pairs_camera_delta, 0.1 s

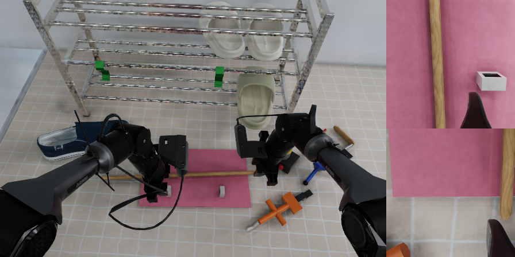R 174 108 806, -17 50 85, -3 -86 51, 27. L -75 142 756, 21 56 80, -1 82 -57, 41. Camera 764, 0 -58 -81

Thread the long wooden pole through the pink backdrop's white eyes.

R: position x=-5 y=+5 z=+12 rotation rx=+1.1 ry=-0.5 rz=+0.2 grip=-1 | L: position x=+3 y=+13 z=+19 rotation rx=+0.0 ry=-0.3 rz=-0.1 grip=-1
